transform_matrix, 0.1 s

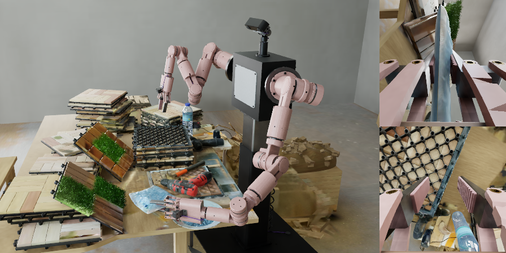R 355 -373 237, 20 1 -98, 17 -98 3, 45. L 618 403 116, 78 -62 -3, 1 -3 100, 17. Camera 944 1675 908, -32 -88 -34, -94 35 0
right matrix: 0.964 0.173 0.200 0.355 0.175 -0.984 0.007 -0.373 0.198 0.028 -0.980 0.237; gripper: 0.045
left matrix: 0.622 0.014 0.783 0.618 0.783 -0.032 -0.622 0.403 0.016 0.999 -0.031 0.116; gripper: 0.017

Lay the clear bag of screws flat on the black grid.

right gripper: 0.046
left matrix: 0.626 0.014 0.780 0.615 0.779 -0.031 -0.626 0.394 0.015 0.999 -0.030 0.121; gripper: 0.000
